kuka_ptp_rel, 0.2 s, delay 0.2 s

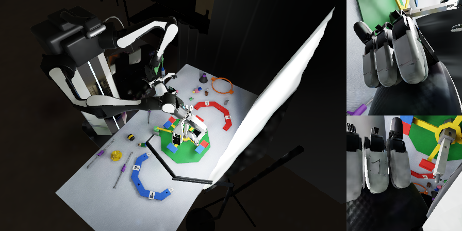R joints 6 -113 118 -11 -51 -97, 593 23 210, -16 -33 -93, -65 -67 35, 95, tips 35 127 69, 35 6 77, 23 74 8, 39 72 -5, 53 72 -17. L joints 81 -55 30 -25 -78 155, 312 268 79, 38 26 -89, 72 -68 10, 55, tips 28 -112 74, 30 -32 77, 20 -74 9, 32 -73 -5, 47 -73 -20. Camera 792 -290 1024, -36 40 -84, 74 67 0

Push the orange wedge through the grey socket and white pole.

L: PTP_REL {A1 1.45, A2 -1.33, A3 0.69, A4 -1.08, A5 -1.39, A6 -1.97}
L: GRIP(62.4)
